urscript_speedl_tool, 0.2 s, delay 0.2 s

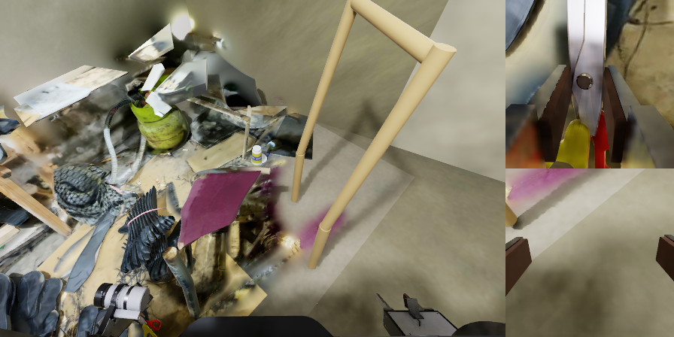R 409 797 184, 1 68 73, 100 0 -1, 74. L -402 959 162, -6 100 -1, 56 4 82, 16. Base. Camera 1024, -1 75 66, 100 1 0

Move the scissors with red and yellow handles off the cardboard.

speedl(in_tool([0.000, 0.000, 0.000, 0.00, 0.00, 0.00]), a=5) # right
rq_move(0) # right
speedl(in_tool([-0.113, 0.006, 0.098, 0.01, -0.03, -0.04]), a=5) # left
rq_move(255) # left
set_base([0.000, 0.000, 0.00])
